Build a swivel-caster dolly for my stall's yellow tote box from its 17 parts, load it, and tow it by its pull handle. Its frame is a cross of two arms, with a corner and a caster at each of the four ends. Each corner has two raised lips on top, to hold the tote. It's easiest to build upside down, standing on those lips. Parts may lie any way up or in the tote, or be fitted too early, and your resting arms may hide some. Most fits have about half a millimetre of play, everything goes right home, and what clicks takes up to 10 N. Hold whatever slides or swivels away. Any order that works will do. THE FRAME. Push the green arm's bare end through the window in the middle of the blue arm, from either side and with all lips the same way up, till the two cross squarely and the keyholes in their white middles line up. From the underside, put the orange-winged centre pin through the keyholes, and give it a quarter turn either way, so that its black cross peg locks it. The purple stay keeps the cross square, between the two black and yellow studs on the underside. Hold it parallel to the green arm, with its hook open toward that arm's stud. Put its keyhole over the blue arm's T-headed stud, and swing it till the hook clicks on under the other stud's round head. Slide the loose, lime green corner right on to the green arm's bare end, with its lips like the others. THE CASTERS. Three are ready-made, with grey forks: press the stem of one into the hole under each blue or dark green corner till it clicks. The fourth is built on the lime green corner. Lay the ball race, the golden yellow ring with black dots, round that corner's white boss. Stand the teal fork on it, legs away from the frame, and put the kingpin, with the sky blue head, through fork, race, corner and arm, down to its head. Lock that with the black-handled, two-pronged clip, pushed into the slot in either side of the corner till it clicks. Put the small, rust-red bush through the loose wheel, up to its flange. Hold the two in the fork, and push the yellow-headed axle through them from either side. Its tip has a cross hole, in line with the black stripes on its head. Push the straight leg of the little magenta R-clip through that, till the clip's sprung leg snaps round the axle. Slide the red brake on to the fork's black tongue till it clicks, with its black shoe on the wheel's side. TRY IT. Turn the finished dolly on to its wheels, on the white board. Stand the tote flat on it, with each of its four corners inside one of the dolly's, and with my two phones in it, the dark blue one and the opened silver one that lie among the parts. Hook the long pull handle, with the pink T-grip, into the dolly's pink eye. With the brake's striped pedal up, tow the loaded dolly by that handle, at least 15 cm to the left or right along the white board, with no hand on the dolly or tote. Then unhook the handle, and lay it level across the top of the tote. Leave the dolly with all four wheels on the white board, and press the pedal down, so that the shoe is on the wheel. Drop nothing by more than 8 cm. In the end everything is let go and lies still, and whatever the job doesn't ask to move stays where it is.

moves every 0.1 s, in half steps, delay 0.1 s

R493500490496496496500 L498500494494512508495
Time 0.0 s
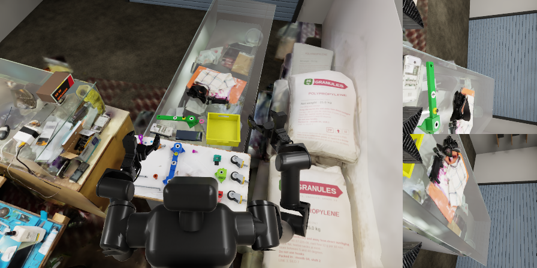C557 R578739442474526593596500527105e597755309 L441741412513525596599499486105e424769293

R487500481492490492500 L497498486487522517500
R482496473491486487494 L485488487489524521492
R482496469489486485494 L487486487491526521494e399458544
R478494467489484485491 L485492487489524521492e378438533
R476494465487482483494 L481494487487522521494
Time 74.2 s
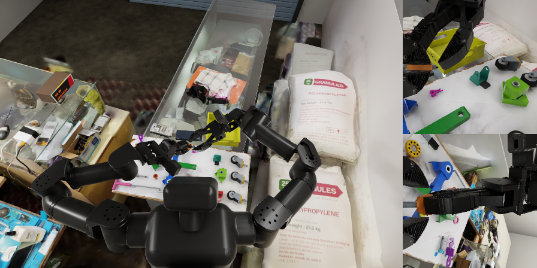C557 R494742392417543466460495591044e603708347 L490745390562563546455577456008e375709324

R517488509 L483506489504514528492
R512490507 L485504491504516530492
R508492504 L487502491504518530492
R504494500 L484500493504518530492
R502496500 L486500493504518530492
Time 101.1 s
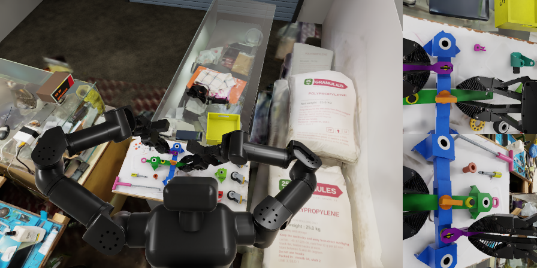C557 R481767377430570511516500599024e603709347 L465758392548587494488500401007e384675335

L498512500
L498510500
L500508498
L500508498
L500506498
L500506498
L500506498
L500506498
L502500498502500506493
L504492500501502510493
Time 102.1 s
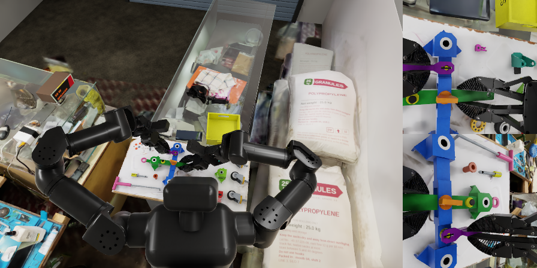C557 R481767378430570511516500599024e603709347 L465759392547588495488500401007e384675335

L504492500501502510493
L504492500502500506493
L502496500
L500500500
L498502500
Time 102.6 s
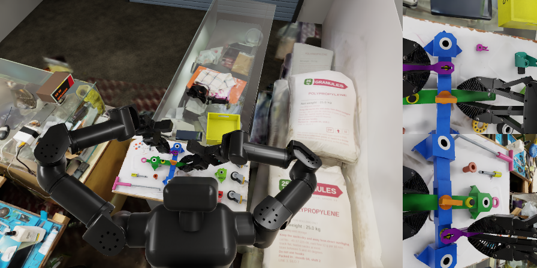C557 R481767378430570511516500599024e603709347 L465758393542590495488500401007e386672336

L496502500
L496502500
hold
L502502500
hold
L502502500
L502500500
L502502500
L500504500
L500508500
L500512500
L500512500
L500508500
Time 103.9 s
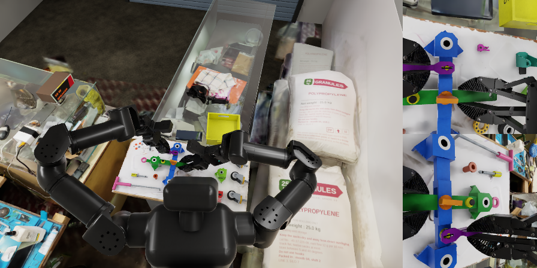C557 R481767378430570511516500599024e603709347 L465759393542590495488501401007e386673336

L500506498
L500506498
L500506498
L500506498
L500506498
L500506498
L498498500500502508493
L496490500499502514493
L498490502501500512493
L500494502502500508493
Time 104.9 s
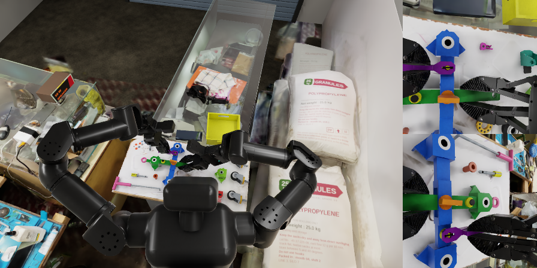C557 R481767378430570511516500599024e603709347 L464758393536593495487500401007e388670338

hold
L504500498
L504502498
L506500498
L504500498
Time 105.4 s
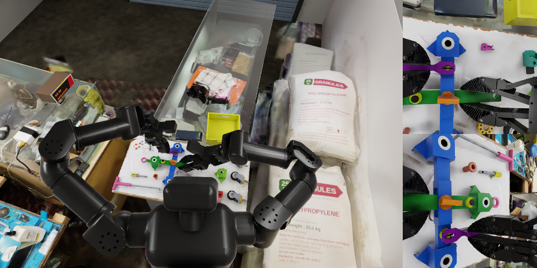C557 R481767378430570511516500599024e603709347 L465758393534594495487500401007e390669339

L504500500
L500502500
L498500500
hold
L498500500
L500502500
L502504500
L502508500
L500510500
L500506500
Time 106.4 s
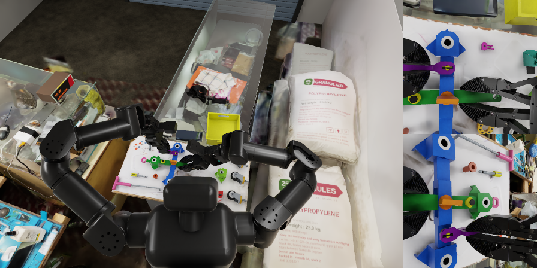C557 R481767378430570511516500599024e603709347 L465759393534594495487500401007e390670339

hold
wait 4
L500500496500488500493
L498500492500478500493
L501498490500476500493
L501498490500474500493
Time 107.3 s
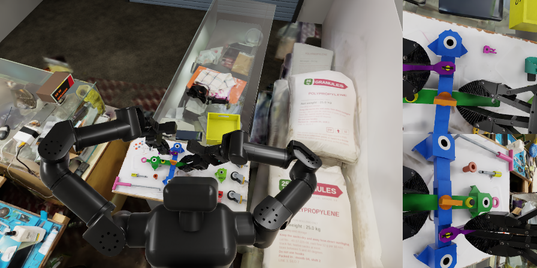C557 R481767378430570511516500599024e603709347 L465760391535594500500500400007e389670338

L501498490500474500493
L501498490500476500493
L503498490500476502493
L503498488498474500493
L503498486498476500492e494512502
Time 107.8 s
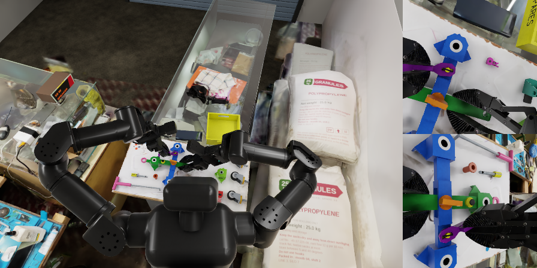C557 R481767377430570511516500599024e603709347 L465760390533594509524501403009e388670337

L505500484498476500491e494514502
L509500483498474498490
L509500481496474498489
L511500477494476498488
L511500477494476498487
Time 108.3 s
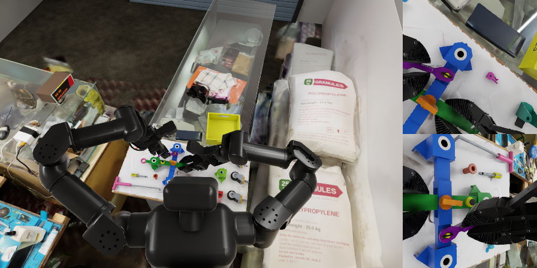C557 R480767377429570510515501599024e603709347 L465760389529594519547504412015e388671337

R502502504 L516500475494478496486
R502502506 L518500475494480496485
R502502506 L520500473494482496490
R502502506 L522500469492486496490
R502502506 L505502490498492500490
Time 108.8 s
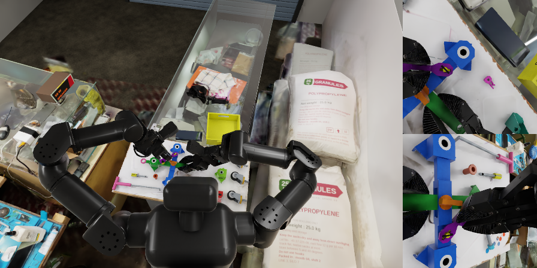C557 R480767377429570510515501599024e603709347 L468759385526594522563501423007e388670337

R502502506 L504502494498498498493
R502502506 L504500494498500498493
R502502506 L504500494498500498493
R502502506 L504502494
R502502506 L504502494
R502502504 L504500494
R502502506 L504500494
R502502506 L500502498498504500493
R502502504 L498502502498510500493
R502502504 L498500502498508500493
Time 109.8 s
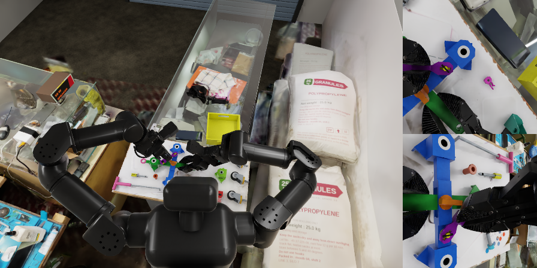C557 R480767377429570510515501599024e603709347 L468760385527594522562500422007e388670337

R502502506
R504502504
R504502504
R502502504
R502502504
R502502504
R502502504
R502502504500502498514 L498500500500500500514
R504502504500502498512 L498500500500500500509
R504500504500500498510 L500500500500500500507
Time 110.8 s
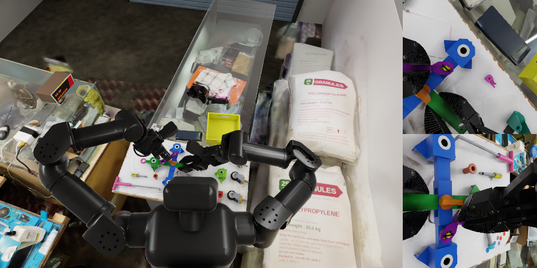C557 R481768377430571511516501599028e603709347 L467760386527594521560500420011e388670337

R498494504
R498494504
R498496502
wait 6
R520478497 L500498500
R541456492 L500494500
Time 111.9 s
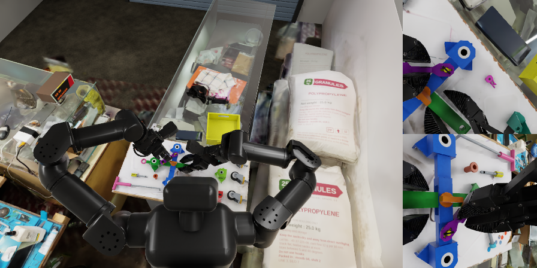C557 R482766377430571510515501599034e603708347 L467760385527594520560500420015e388670337

R530466500 L500496500
R534474496500500492500 L496492500
R551470487497500484500 L494486498
R555468493498500474507 L494480498
R551478493496500466507 L494476498
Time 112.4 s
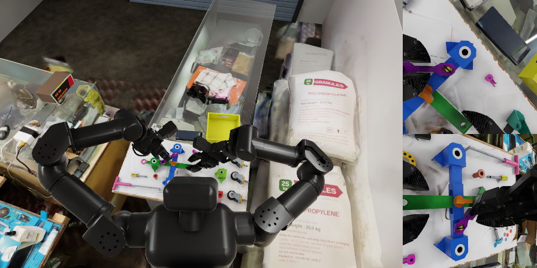C557 R493759375437577509516502599035e607700345 L467758385527594520560499420015e388669336

R546482497498500464509 L492476498
R548484499498500464506 L492476500
R548490497496500464511 L494478498
R550492495496500464509 L494480500
R550496495494500464509 L494486502
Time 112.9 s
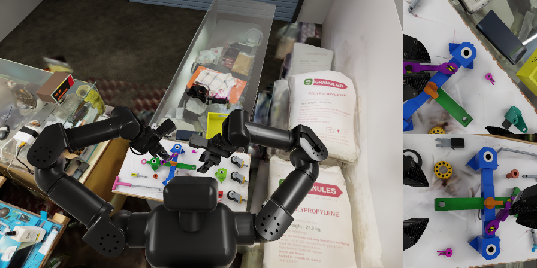C557 R506756372466594504516501599048e597686352 L465753383527594520560499420015e387667334

R550500495494500464506e451418511 L496490502
R553502493496500462505e448412505 L498494502
R558502495496502460500 L498496502
R552506497496502464500 L498496502
R542508499498502472500 L498496502
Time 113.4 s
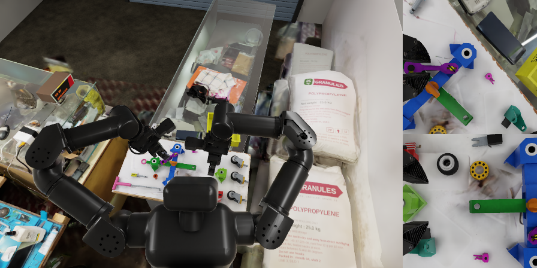C557 R520756369502600499516501599056e583668355 L465751383527594520560500420015e387667333

R536506496497500476500e458450492
R522504497499500486500e473452486
R520502503501500488500
R522504499499500488500
R518504497499500488500e473470490
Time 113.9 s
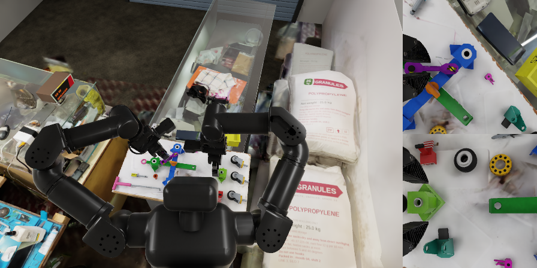C557 R526757368515599497517501599057e575660355 L465751383527594520560500420015e386667333

R518504497499500488500e469462486
R520502501501500488500
R520504497499500488500
R514504497497500490500
R508502498e481478489
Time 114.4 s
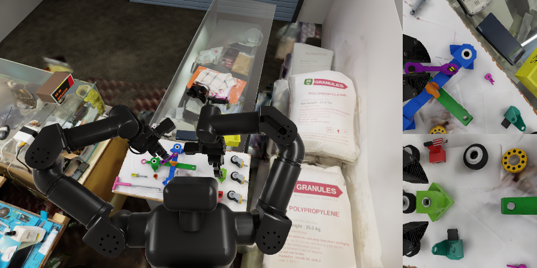C557 R530757367525597495516501599057e568655353 L465751383527594520560500420015e386667333

R504502500e489478487
R508500502
R504502500
hold
hold
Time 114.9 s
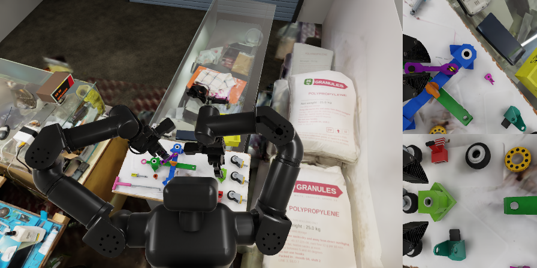C557 R530757368526597495517501599057e566653352 L465751383527594520560500420015e386667333

hold
R504516498
R508528498
R510530495e490494497
R506524494e488488495
R510516501
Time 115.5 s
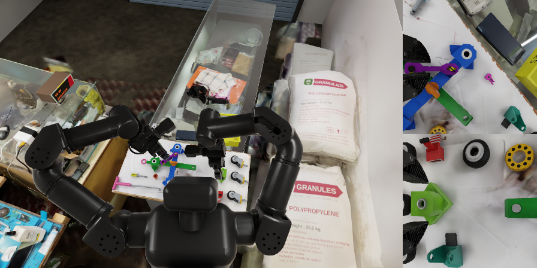C557 R531763367525597495517501599057e566653353 L465751383527594520560500420015e386667333

R506514500
R504514500
R504516500
R504512500
R504508500e492494498
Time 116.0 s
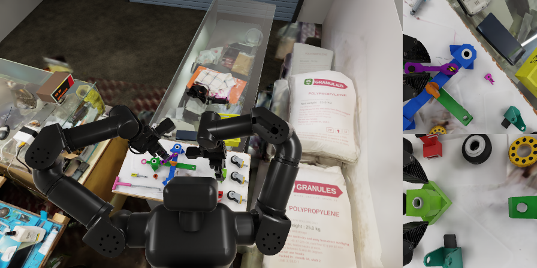C557 R532766367526597495517501599057e565653353 L465751383527594520560500420015e386667333

R502508500e492492498
R504504500502500498460
R502502500500502498460
R500500500500500500460
R500500500500500500461
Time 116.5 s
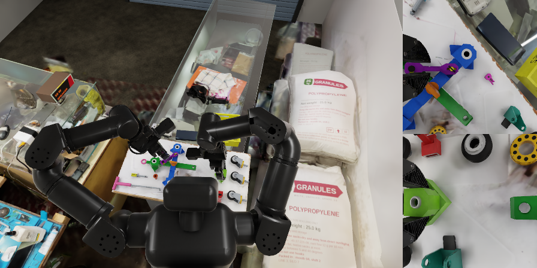C557 R533767367526596495517501599040e564652352 L465751383527594520560500420015e386667333

R500500500500500500461
R500500500500500500461
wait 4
R498478502498492502490
R496456502498486504490 L502500500500502498500
R488466503496474508490 L504498498500506498500
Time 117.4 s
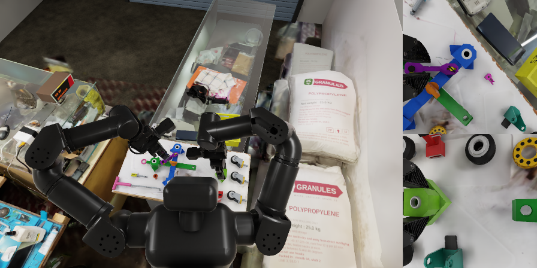C557 R533763367526597495512502599040e566652352 L465750384528594520560500420015e386667333

R486486503494466508490 L504498496500508500500
R484498493492464508490e524498493 L508494496500512500505
R486500495491462510490e523488485 L510494495500514498505
R492498500494464508490 L510494495500516498500
R494498498494464506490 L510494493498518498500
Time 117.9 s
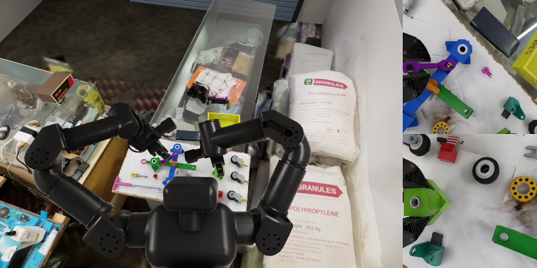C557 R529761368520598496478508597040e574652350 L467749383531594517551499414019e386667334

R492498498494464508490 L512494493500520496507
R494500498494464508490 L514494493500520496507
R494500500496464508490 L515496491500522496505
R492500500496464506490 L515498491500522496500
R492500500496464506490 L517502489500522496506
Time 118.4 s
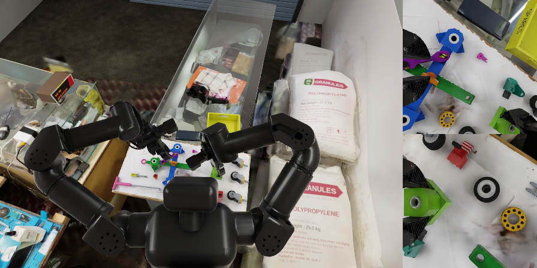C557 R526761369514599498448510585040e580651346 L469747381536593511536498407025e386669334

R492500500496464508490e532514494 L517502491500524496506
R494500502496466508490e534518496 L517506491500524494509
R492502500496466508490 L517510491502524494506e490526503
R492502500496464506490 L517514489500524494500e490528503
R492502504498464506490 L519516487500522492500
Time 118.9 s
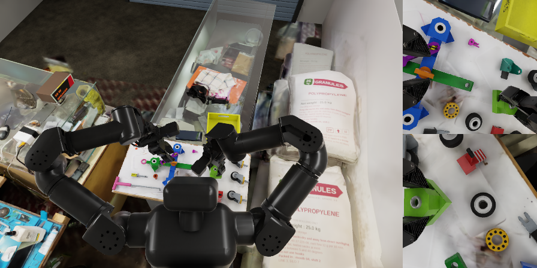C557 R523761369508600498420508559040e587654345 L474749380542591503513498401034e384673334

R490502503498466508490 L515518489502520494500
R492502504498466508490 L513522489500520494500
R492502504500464506490 L513522489500520494500
R492502504500464506490 L511524489500518494500
R490502503500464506490e515528509 L509522488500516496500
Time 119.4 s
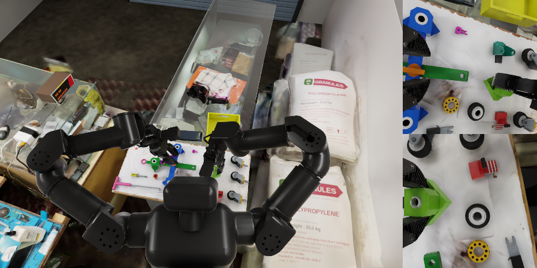C557 R520761369502600500404503527040e591657345 L477753378548588498496500400034e383677335

R490504505500466506490e515530511 L507520490500514496500
R486502503500464508490 L507516490500512496500
R488502505502464508490 L505514490500510498500
R486502505502464508490 L504510492500508498500
R486502505502464508490 L502508494
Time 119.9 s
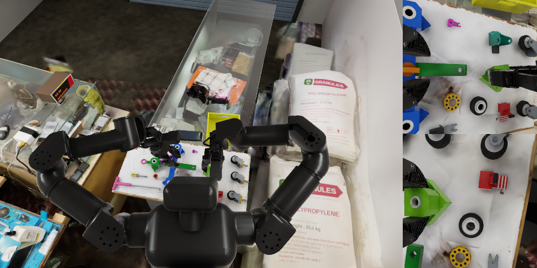C557 R517762370497600500400497493040e592662347 L479756377550586494486502401034e382680335

R486502507504464506490 L500506496
R488502505504464506490 L500504496
R486502503504464506490e497520514 L500504498
R486502505504464506490e495522514 L500504498
R484504503504464508490
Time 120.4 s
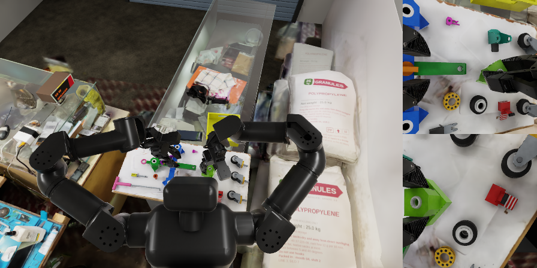C557 R514763370491600501409492459040e591666350 L479756377550586494486501401034e382680335

R486504505506464506490
R486504503506462506490
R484502503506462506490
R484502503506464506490
R484502503506464506490
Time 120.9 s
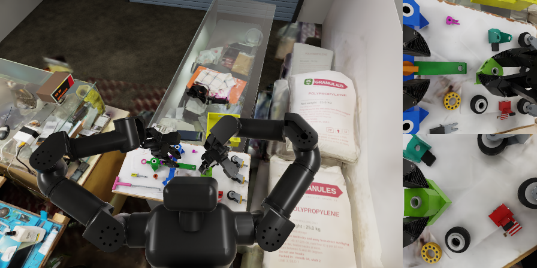C557 R512764371486599502426491433040e589669352 L479757377550586494486501401034e382680335

R484504503506464506490
R484504503508464506490
R484504501508464506490e501534512
R484504499508464506490e501538512
R482504499508464506490
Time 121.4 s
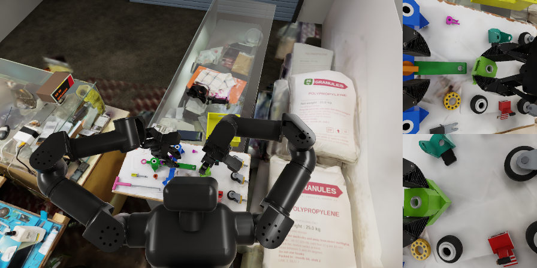C557 R508766372480598503457494410040e588676355 L479757377550586494486501401034e382680335

R484502499508464506490
R484502497508464506490
R484504497510464507490
R488502495506478504490
R494500494500494502490
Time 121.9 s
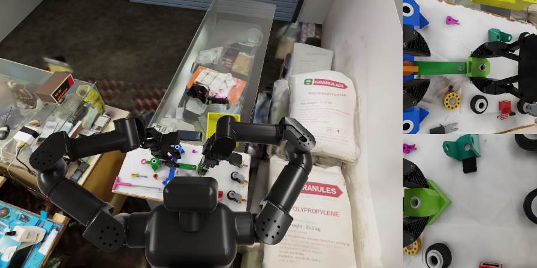C557 R505767372475597504485500401040e589682357 L479757377550586494486501401034e382680335

hold
Re500492498
Re500492498
hold
hold
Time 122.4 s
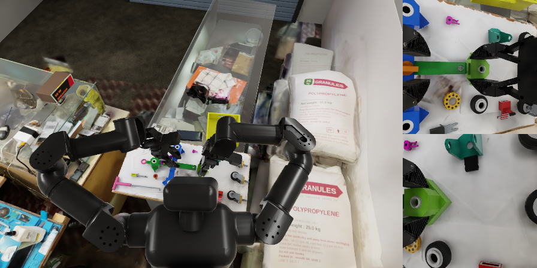C557 R505767372474597503485500401040e589682357 L479757377550586494486501401034e382680335

hold
L510516499
L516530497
L516532493
L512520497
L510516497
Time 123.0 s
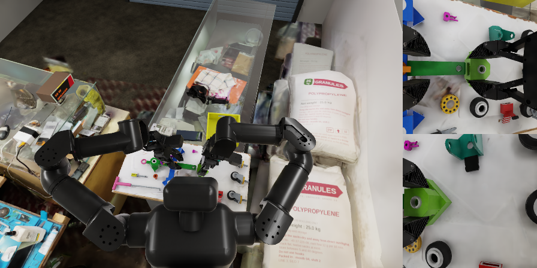C557 R505767372474597504485500401040e589682357 L482762376550586494485501401034e384682338

L508516498
L508514496
L508512498
L508512498
L506510498
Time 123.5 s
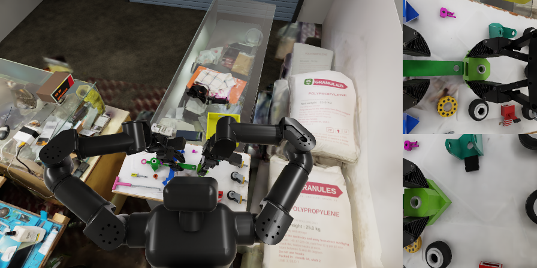C557 R505767372474597504485500401040e589682357 L484766376550586494485502401034e386683340

L504508498
L504508498
L502506498498498500465
L502502500498498500465
L500500502500500500475
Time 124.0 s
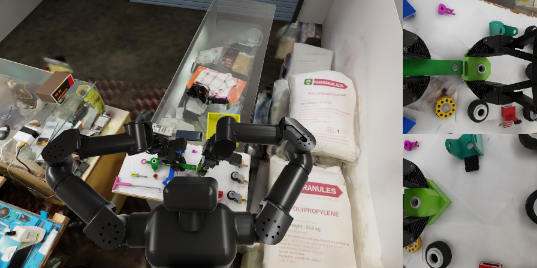C557 R505767372474597504485500401040e589682357 L485767376550586493486501401024e386684341

L500500500500500500476
L500500500500500500476
L500500500500498500476
hold
hold
hold
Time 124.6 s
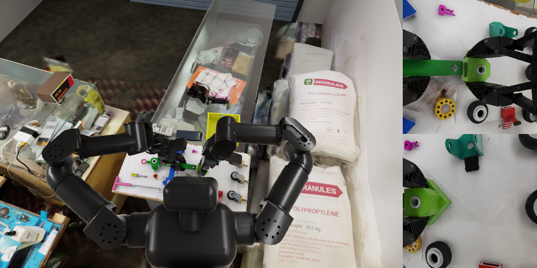C557 R505767372474597504485500401040e589682357 L485767376550586494486501401024e386684341

hold
R500498502
R498498504
R498498504
R496498504500498500490
R494498504e490480501
R490498503e488476501
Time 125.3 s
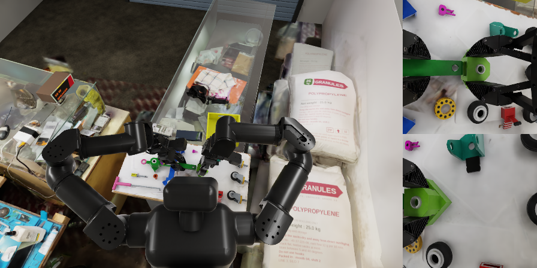C557 R504767373474596503486499401040e588681357 L485767376550586494486501401024e386684341

R492500506
R490500503
R486500501
R482498503
R478498503
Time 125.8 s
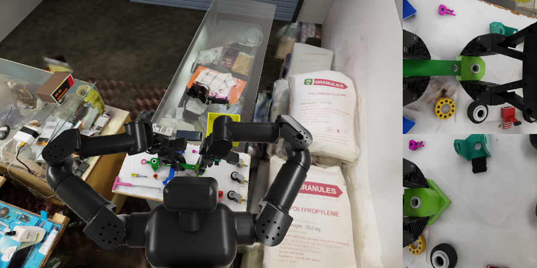C557 R502767373475597503486500401040e585678358 L485767376550586494486501401024e386684341

R478498505
R478498505e478486505
R478498503e478486505
R482498503
R482498503
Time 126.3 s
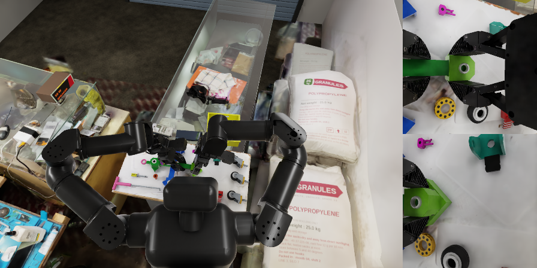C557 R497767374475597503486500401040e581677359 L485767376550586494486501401024e386684341

R484498503
R482498503
R480498503
R480498503
R480498503
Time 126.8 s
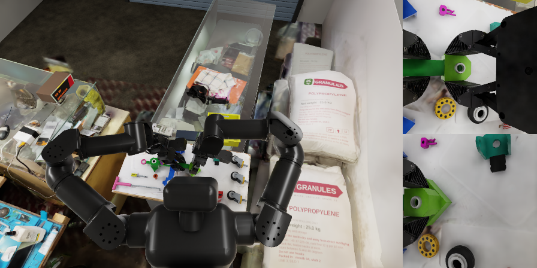C557 R495767374476597503486500401040e578676360 L485767376550586494487501401024e386684341

R482498503
R482498501
R482498501
R482498501
R482498501
R482498501
R482498501
R488498501
R492498502
R496498502500500502490
R508498498
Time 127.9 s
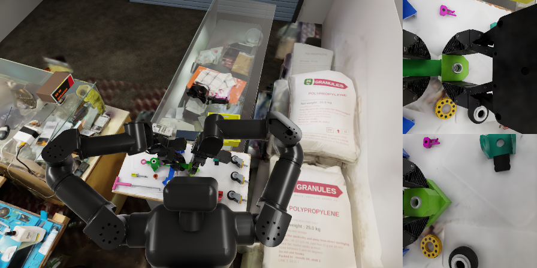C557 R494767374475597503486500401040e578676360 L485767376550586494487501401024e386684341

R502498500
R494498502
R488500503
R486498503
R486498503
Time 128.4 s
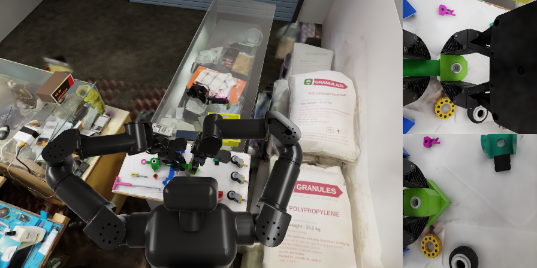C557 R494767374476597503487499401040e577676361 L485767376550586494487501401024e386684341

R486498503
R488498503
R488498503
R488498503
R488498503
R488498503
R488498503
R488498503
R488498503502498504514 L500500500500500500514
R488498503502498504509 L500500500500500500512
R488498501500500502507 L500500500500500500510
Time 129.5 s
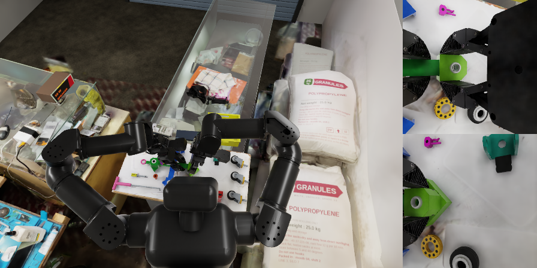C557 R493767375475597503487500401046e576676361 L485767376550586494487501401031e386684341

hold
hold
hold
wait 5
R508472498 L498496502
R516442499 L496494502
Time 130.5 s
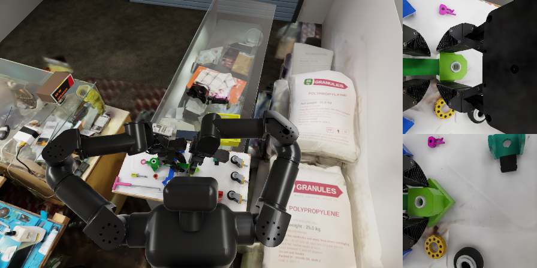C557 R493766374476597502487499401047e576675361 L485767376550586494486501401034e386684340

R510452503 L498494502
R510472507496516500500 L494490502
R518478505490530499500 L490482501
R521480519490536499500 L484474505
R519488521488536499500 L482468505
